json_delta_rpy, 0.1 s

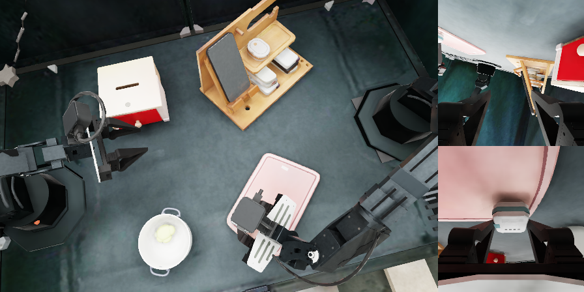R -154 -17 37, 43 45 -78, -72 70 0, 42. L 57 174 121, 13 -91 -39, 95 23 -22, 55. Camera -181 22 665, 32 -3 -95, -22 -97 -5

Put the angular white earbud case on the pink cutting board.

{"right": {"position": {"x": 0.1, "y": -0.1, "z": -1.7}, "grip": 0.59}}
